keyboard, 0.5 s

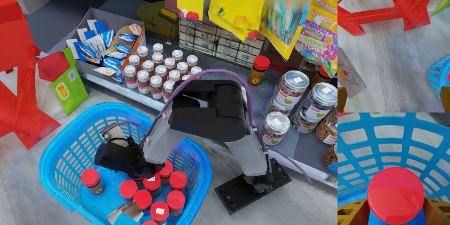R -166 743 378, -45 64 62, 79 -3 61, 50. L -472 412 209, -21 87 45, 91 1 42, 93. Camera 735, 0 82 57, 100 0 0

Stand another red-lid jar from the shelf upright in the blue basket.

R> d2 f10 w1 l1 x30
